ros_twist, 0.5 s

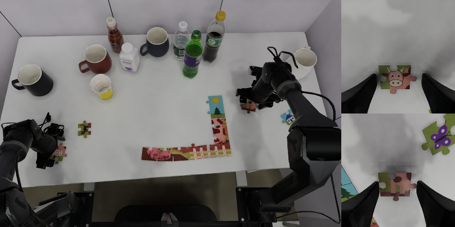R 333 -315 37, -2 0 -100, -20 -98 0, 60. L 182 367 12, 0 0 -100, 98 -18 0, 74. Camera -3 -2 848, 35 -3 -94, -2 -100 2

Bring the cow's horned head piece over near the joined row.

right_twist: {linear: {x: -0.062, y: 0.089, z: 0.002}, angular: {x: -0.02, y: -0.01, z: 0.14}}
right_gripper: {position: 0.048}
left_twist: {linear: {x: 0.000, y: 0.000, z: 0.000}, angular: {x: 0.00, y: 0.00, z: 0.00}}
left_gripper: {position: 0.074}
